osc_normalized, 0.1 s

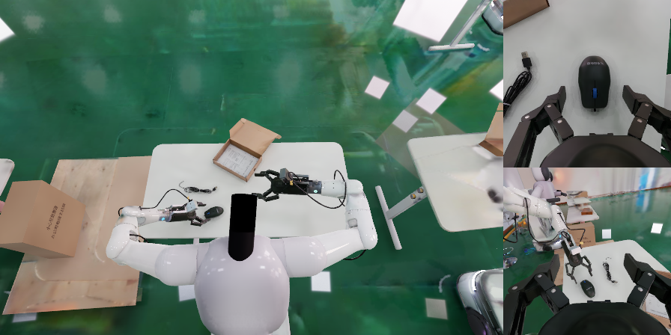R 348 -55 375, 18 98 -12, 98 -19 -12, 95. L 341 196 43, 21 -72 -66, -96 -28 0, 86. Camera -131 -35 1479, 45 -2 -89, -6 -100 -1

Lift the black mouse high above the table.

[0.000, 0.000, 0.000, 0.000, 0.000, 0.000, -1.00, 0.005, -0.027, -0.027, 0.000, 0.000, 0.000, -0.78]
